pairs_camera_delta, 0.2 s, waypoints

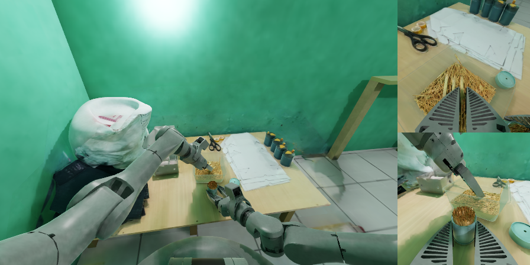R 69 277 768, -42 -6 91, 89 -25 40, 48. L 60 193 861, 49 48 73, 66 34 -67, 12. Base. Camera 678, 0 -84 -54

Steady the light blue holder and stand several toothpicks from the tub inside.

R: position x=+0 y=+0 z=+0 grip=-3 | L: position x=+1 y=+0 z=+1 grip=+1 | base forward=+0 left=+0 turn_left=+0.0
